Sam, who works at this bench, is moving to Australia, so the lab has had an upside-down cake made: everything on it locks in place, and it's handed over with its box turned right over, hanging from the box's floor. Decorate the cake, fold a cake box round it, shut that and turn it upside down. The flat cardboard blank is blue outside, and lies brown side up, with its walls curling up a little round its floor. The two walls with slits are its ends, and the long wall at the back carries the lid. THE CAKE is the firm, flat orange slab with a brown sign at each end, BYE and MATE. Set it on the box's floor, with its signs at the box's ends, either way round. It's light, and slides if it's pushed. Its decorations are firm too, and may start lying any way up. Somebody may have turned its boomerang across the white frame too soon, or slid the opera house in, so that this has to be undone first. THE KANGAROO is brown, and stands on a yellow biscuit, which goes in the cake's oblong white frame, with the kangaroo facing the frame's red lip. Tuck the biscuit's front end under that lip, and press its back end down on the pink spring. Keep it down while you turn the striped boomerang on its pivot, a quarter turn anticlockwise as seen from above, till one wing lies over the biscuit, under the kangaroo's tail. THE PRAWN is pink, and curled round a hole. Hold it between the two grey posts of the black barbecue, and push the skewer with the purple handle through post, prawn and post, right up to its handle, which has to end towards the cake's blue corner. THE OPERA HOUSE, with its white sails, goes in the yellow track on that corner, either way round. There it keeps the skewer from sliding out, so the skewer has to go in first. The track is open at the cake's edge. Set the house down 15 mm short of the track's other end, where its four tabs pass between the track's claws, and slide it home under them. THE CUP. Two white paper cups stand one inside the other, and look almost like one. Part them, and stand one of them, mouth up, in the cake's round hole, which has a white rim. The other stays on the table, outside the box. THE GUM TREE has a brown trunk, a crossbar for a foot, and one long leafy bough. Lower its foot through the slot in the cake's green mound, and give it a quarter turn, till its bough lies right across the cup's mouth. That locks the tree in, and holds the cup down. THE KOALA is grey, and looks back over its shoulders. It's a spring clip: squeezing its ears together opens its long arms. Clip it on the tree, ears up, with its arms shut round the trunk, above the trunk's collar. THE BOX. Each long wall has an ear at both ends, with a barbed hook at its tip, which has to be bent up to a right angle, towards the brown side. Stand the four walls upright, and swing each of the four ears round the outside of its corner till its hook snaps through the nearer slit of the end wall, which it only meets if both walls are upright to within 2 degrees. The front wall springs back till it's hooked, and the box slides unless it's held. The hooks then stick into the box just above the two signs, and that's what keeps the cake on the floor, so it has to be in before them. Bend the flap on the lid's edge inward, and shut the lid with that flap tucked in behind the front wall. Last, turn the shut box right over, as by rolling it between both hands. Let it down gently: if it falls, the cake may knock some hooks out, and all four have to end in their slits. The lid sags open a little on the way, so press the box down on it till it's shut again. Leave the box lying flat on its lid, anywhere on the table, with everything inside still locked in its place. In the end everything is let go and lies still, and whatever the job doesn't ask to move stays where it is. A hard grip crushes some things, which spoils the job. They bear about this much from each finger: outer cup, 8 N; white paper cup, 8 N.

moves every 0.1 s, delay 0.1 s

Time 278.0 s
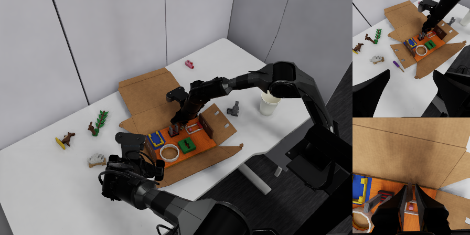C550 R506713430477594526578502562019 L475677360508577564599500487100

R502495505
R502496504
R502498503
R504487498
